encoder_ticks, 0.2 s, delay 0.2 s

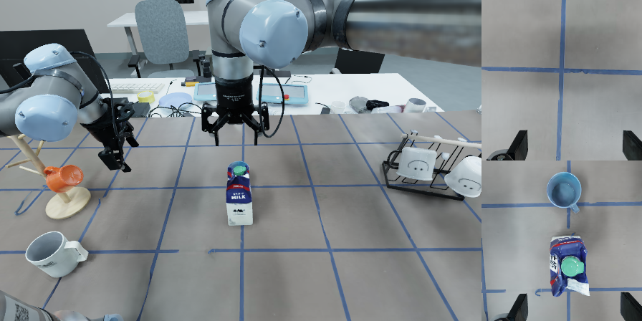R joints 118 -80 88 -99 -91 28, 438 5 284, 0 0 -100, 1 -100 0, 88. L joints -76 -88 -119 -54 80 102, 501 314 187, 18 -13 -97, -98 -4 -18, 88. Camera -19 -14 640, 74 2 -67, 0 -100 -2
3390,1133,3054,921,1017,2365,88,1183,1046,694,1434,2953,3210,88

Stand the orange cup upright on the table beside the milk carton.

3390,1133,3053,921,1017,2365,88,1310,1183,604,1524,3082,3288,88
